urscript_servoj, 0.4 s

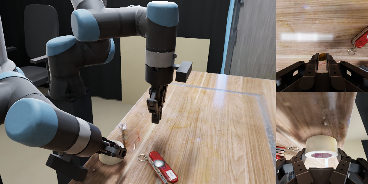R joints -204 -82 153 -147 -43 71, 353 -66 28, 15 73 -67, -98 21 0, 64. L joints -220 -80 120 -128 -90 -39, 445 50 83, -2 1 -100, -1 -100 -1, 15. Camera 597 -542 425, -30 86 -40, 94 33 0
servoj([-3.5660, -1.4311, 2.6642, -2.5623, -0.7543, 1.2463]) # right
rq_move(64) # right
servoj([-3.8376, -1.3972, 2.0908, -2.2410, -1.5750, -0.6849]) # left
rq_move(210) # left

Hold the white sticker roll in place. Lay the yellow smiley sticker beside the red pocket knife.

rq_move(184) # right
servoj([-3.9841, -1.2070, 1.8717, -2.1994, -1.5874, -1.0193]) # left
rq_move(254) # left
